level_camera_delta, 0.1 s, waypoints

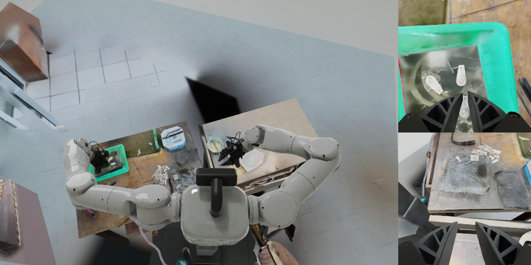R 129 1197 507, -61 77 -20, -30 0 95, 24. L -511 1290 526, 25 97 8, 30 0 -95, 17. Camera 1347, 0 87 50, 100 0 0

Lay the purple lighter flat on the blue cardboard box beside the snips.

R500500500500499500501 L498484496500500500501
